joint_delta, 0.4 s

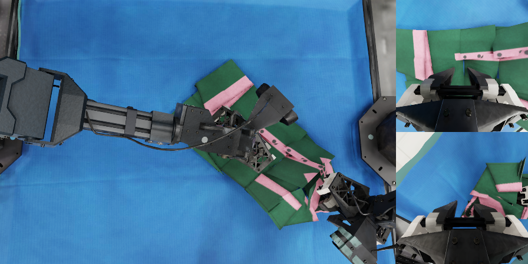R joints 49 -16 61 -24 30 20, -155 -274 55, -8 34 -94, 67 71 20, 35. L joints -4 44 -20 18 49 -56, 5 -121 20, 22 -32 -92, -75 -66 5, 35. Camera -156 13 792, 22 -3 -98, 1 -100 3

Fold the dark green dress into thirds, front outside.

R501501495497501504499 L505509509498502502499
